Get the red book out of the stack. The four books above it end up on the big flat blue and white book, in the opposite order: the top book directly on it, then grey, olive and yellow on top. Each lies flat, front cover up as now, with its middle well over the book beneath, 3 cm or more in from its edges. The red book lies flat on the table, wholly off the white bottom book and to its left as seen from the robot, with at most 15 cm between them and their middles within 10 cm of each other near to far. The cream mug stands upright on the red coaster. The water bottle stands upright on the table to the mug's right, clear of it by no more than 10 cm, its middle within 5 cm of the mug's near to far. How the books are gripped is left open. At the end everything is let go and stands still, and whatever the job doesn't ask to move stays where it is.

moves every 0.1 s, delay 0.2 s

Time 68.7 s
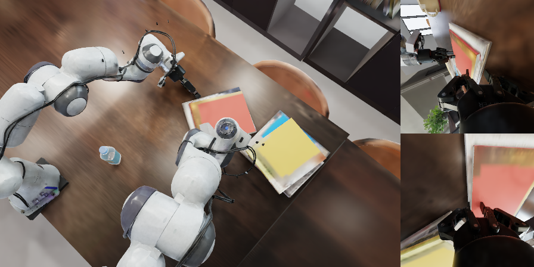C572 R532797340512596524475480595034e483665244 L498796385568544441486586549049e384704348

R490495526505499501500
R490495528505499501500
R490495530505499501500
R489495531504499502500
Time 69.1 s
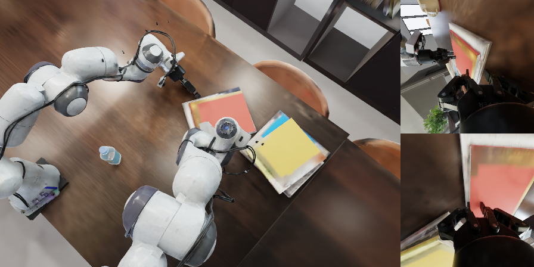C572 R531797341512596525474478594034e483665244 L498796385568544441486586549049e384704348

R489494532504500502500
R489495532504500502500
R489495533504501502500
R490495532504501501500
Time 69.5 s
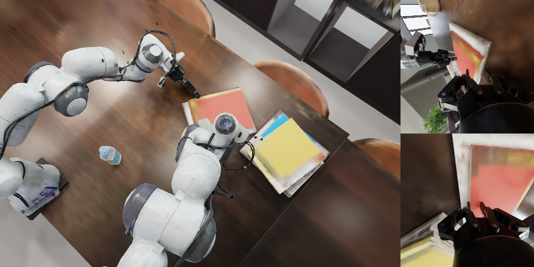C572 R530797345511596526473478594034e483667246 L498796385568544441486586548049e384704348

R490495532504501501500
R491495527504501501500
R492495523504501501500
R492495521505501502500 L502497499496500498500
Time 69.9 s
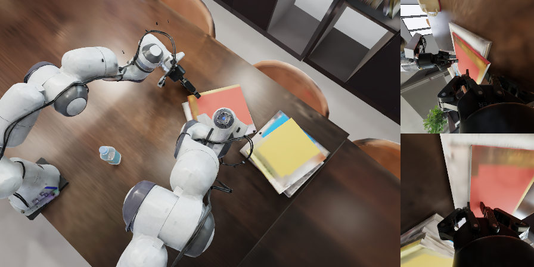C572 R528797350511596526473478594034e482669248 L498796385568544441486586549049e384704349

R492495521505501502500 L502495499493500497500
R492495521505500502500 L502493500489500496500
R492495520505500502500 L502490501486501495500
R494487511505500501500 L504485501487501494485
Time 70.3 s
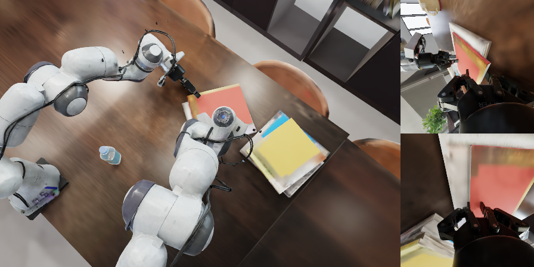C572 R528797351511596525473479594034e482669249 L498796386568544441485587548049e384704349

R496480501504500501500 L506481501488501494485
R496458494504499501500 L508473500486501492460
R496436489504497501500 L510459496482501490466
R486419469501486498500 L512454498483500490467
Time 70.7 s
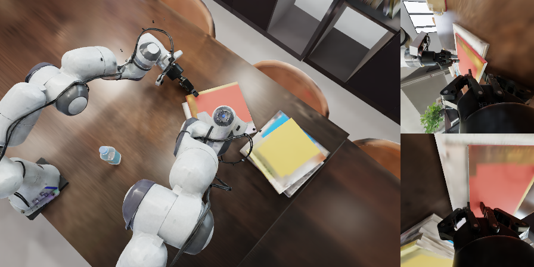C572 R528797352511596526474478594034e482669249 L495797387568539438484590540034e382708351

R473410449499475497500 L513455500485500490483
R462413427496466495500 L512459502490500491487
R458421410494461493500 L511462504494500492488
R457429401493459491500 L510468506496499493489
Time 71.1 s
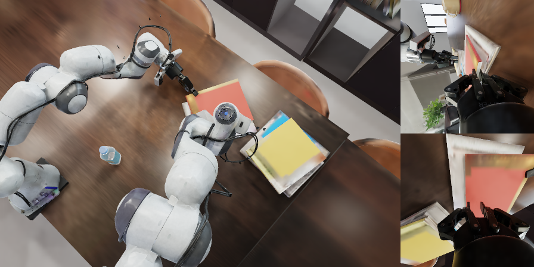C572 R527781350510596528461478590034e479660241 L495790385569528433487595527012e381710352

R457434399492458490500 L508472506497499494489
R458438400492459490500 L507475506497499494490
R460440403493459490500 L507475506497499494490
R466447414494465490500 L507475506497499494490
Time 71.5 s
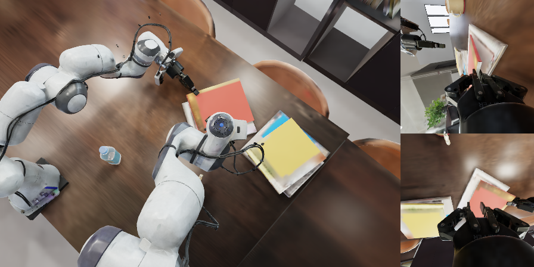C572 R517762329505597524428487568034e469644221 L496787385569526432489596526010e381710352

R471454424496470491500 L507475506497499494490
R480470445498481493500 L506477506497499495490
R488483462500489496500 L503482504497499496490
R494493475500494498500 L501489502498500497490
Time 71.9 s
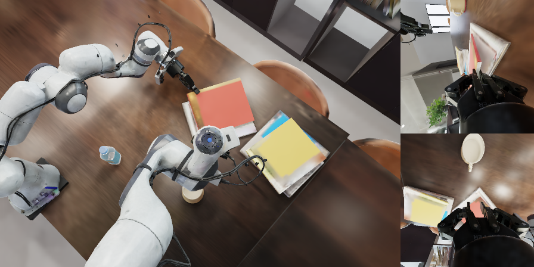C572 R508747309505598520408497540034e453636203 L497785385570525433490596525010e380710352

R497498483501496499500 L499495501
R498499486501497499500 L500497499
R499497487
R500496488
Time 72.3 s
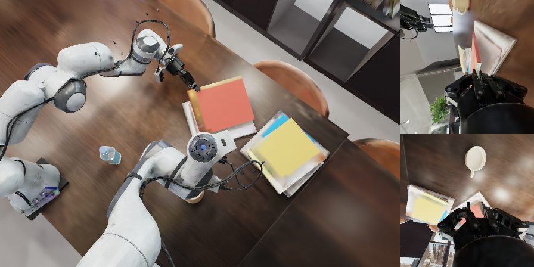C572 R506745304506598519406499534034e448635197 L498781386570522432493597523010e380710353

R500494491
R500494494
R500496497
L500502500
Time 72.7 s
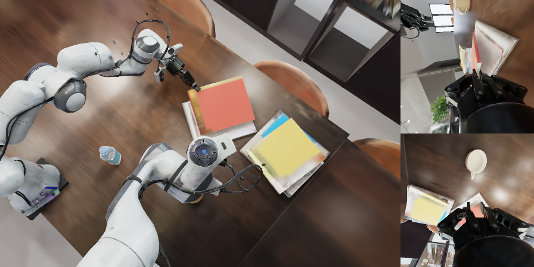C572 R506745302506598520405499532034e446635196 L498780386570521432493597523010e380710353

R501501501 L500502500
R501503503 L500502500
R501503503
R501502503
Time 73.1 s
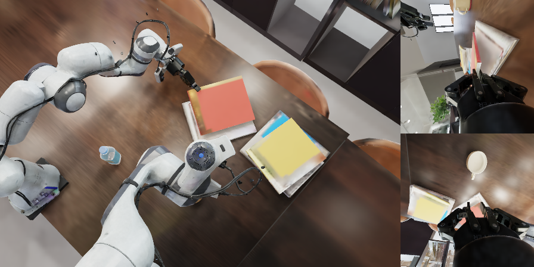C572 R506744300507598521405500533034e444635194 L498780386570521432493597523010e380710353

R500502503
R500502503
R500502504
R500502503
R501502503
R501502503
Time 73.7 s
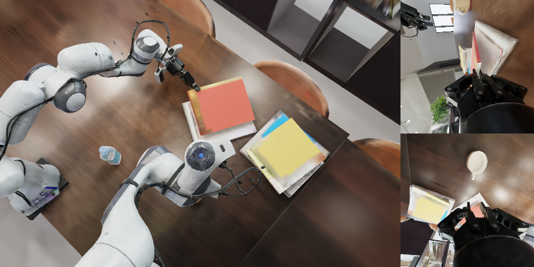C572 R506744301507598521405500533034e444635194 L498781386570521432493597523010e380710353

R501501503
R501500503
R501499502
R501498502
